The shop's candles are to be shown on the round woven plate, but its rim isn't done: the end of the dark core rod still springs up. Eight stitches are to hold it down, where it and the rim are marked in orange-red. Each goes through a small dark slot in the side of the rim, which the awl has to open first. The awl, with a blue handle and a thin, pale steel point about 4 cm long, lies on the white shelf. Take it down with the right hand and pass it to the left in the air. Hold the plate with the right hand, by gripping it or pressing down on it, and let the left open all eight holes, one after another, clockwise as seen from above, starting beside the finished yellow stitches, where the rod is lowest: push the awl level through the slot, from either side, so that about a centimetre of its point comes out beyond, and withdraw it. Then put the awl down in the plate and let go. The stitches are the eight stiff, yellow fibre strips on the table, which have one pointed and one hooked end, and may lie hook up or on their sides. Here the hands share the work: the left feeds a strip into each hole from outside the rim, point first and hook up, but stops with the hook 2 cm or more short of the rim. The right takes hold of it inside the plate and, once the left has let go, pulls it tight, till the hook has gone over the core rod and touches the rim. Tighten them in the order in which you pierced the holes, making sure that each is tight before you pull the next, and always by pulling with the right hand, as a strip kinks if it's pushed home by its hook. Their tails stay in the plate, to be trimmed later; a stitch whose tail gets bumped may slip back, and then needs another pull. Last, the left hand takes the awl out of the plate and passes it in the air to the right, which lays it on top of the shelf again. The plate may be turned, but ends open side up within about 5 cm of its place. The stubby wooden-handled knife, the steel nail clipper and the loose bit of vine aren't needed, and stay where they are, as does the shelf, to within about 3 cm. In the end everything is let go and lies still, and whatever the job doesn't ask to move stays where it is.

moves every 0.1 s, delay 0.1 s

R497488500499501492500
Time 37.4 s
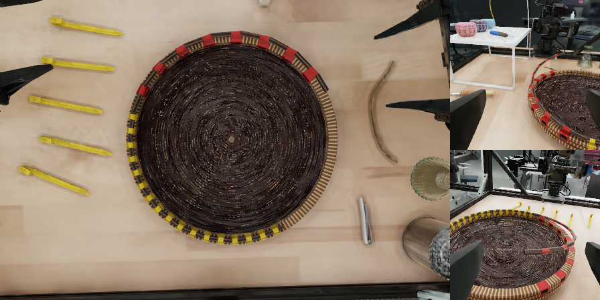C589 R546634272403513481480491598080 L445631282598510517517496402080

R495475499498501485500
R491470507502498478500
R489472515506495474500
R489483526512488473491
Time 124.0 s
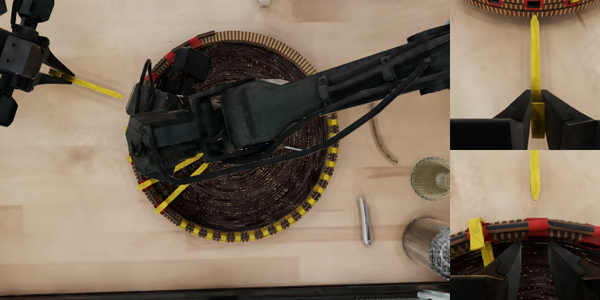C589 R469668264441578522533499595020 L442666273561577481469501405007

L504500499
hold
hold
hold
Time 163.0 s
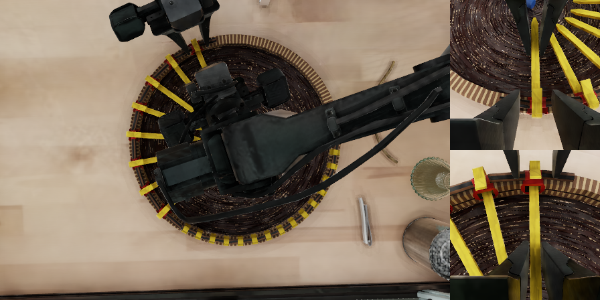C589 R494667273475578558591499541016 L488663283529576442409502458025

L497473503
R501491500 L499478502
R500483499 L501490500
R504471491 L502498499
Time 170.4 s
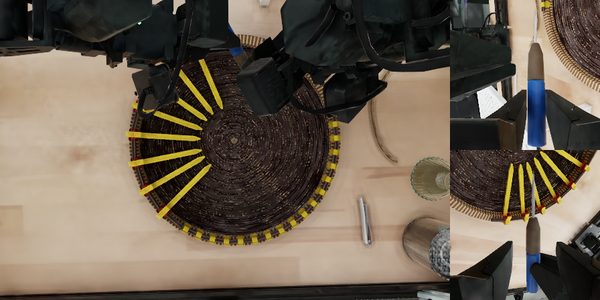C589 R505629272443582499434454440033 L501630277583556502444583499014

R491512500501500500491
R495507500500500500494
R498503500500499500475
R499502500500499500477
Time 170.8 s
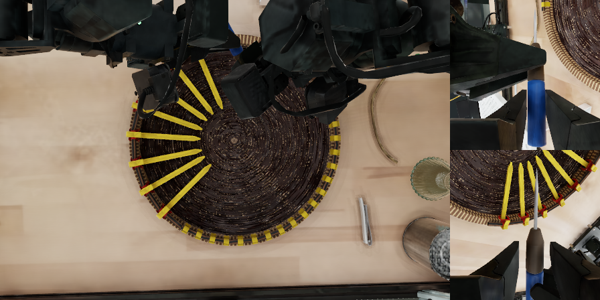C589 R502633272444583499435455439013 L501630277583556502444583499014

R500501499500500500488
R500500500500500500488
R500500500500500500488
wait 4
L500499499500500500515
L499499500500499500515
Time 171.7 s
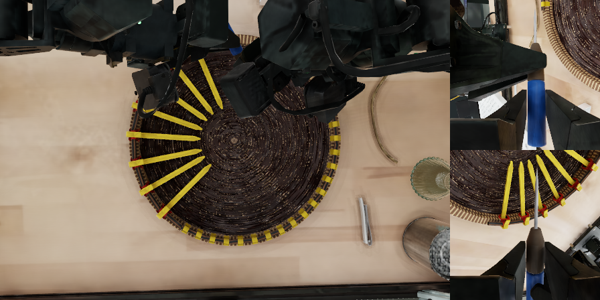C589 R502633272443582499435455439013 L501630277583556502444583499015

L498498500500500500512
L497499500
L490495499
L484491500
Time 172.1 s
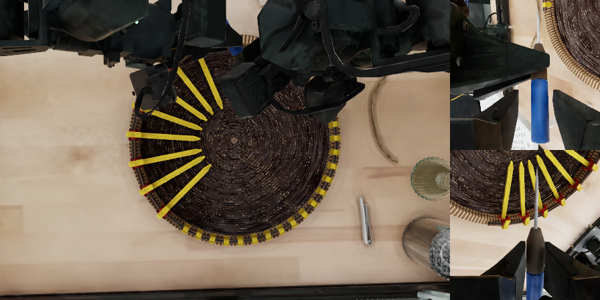C589 R502633272444583499435455439013 L500628277583555502445583499027

R506499511497507497490 L473486500498499501500
R513499521495515493490 L465481500497498500500
R520497535492524489490 L462488501486492499500
R525496541490529486490 L462496502476487498500
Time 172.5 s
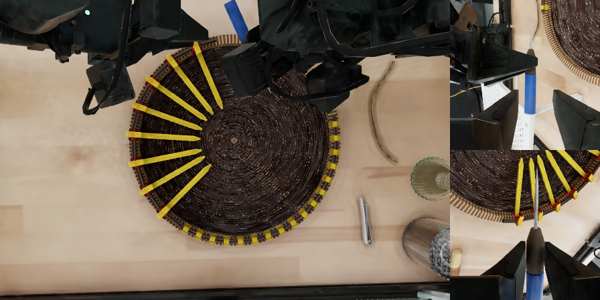C589 R506633279451587504422458454013 L487621277584555502446584491027

R528496548489533484490 L462503503466482498500
R530496550488535483490 L462506503461480497500
R531495550488535483490 L465508504461480497500
R531495549488534484490 L467508504464481497500
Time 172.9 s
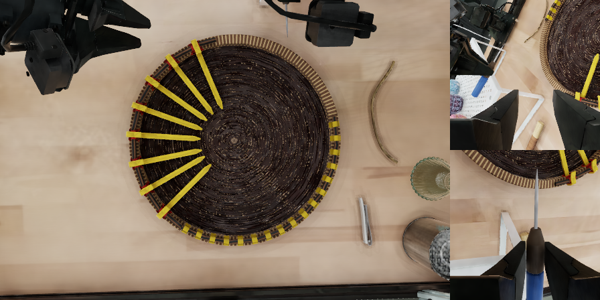C589 R516631298473596508404473496013 L474622279586551500457571444027

R529496545489532484490 L468507504465482496500
R527497543490531485490 L468507503465482496500
R521505534493522490490 L468507503465481497500
R517514527496513494490 L468507504465481497500
